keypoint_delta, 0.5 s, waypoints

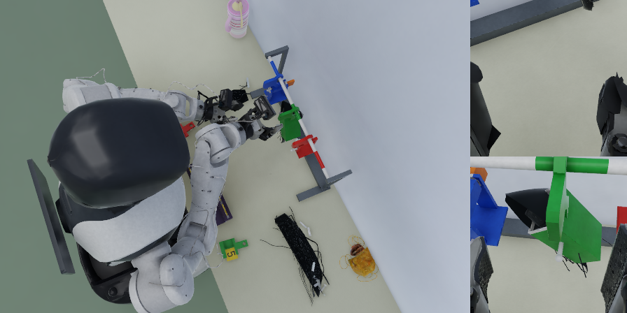R 134 1018 399, 79 38 49, 50 7 -86, 78. L 26 1143 450, 94 34 -2, -3 0 -100, 70. Camera 1330, 1 97 25, 100 -1 0

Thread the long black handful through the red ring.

R494528456429376554495465583 L500500500500500496500500505
